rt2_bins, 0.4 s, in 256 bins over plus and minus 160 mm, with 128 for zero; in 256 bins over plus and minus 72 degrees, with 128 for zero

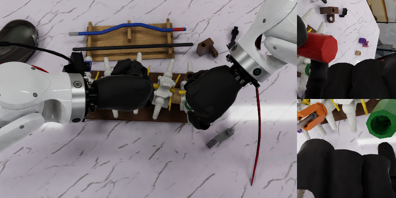R 358 -105 118, 9 -2 -100, 46 -89 6, 43, tips -26 -113 211, -14 -166 206, -24 -125 103, -9 -127 94, 10 -120 89. L 401 35 176, 65 -6 -76, -7 -100 1, 18, tips 0 146 193, 2 164 186, -15 136 94, 0 135 82, 16 127 79. Camera 151 -2 700, 35 2 -93, 0 -100 -2

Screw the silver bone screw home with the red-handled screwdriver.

0 128 128 128 128 128 128 133 128 128 128 128 128 128 128 128 128 128 128 128 128 128 128 128 127 128 128 127 94 255 128 128 128 128 128 128 128 128 128 128 128 128 128 128 128
